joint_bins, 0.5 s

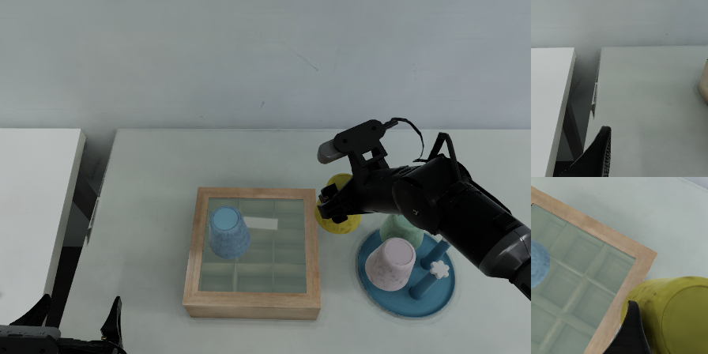R joints 31 82 -66 -2 45 4, 328 -117 218, 49 25 -83, 45 -89 -1, 62. L joints 0 0 1 -8 22 7, 174 286 156, 94 -2 -33, -4 -100 -4, 100. Camera 3 5 763, 55 0 -84, -1 -100 -1

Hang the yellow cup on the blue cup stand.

96 105 146 137 133 114 122 128 128 128 128 128 128 255
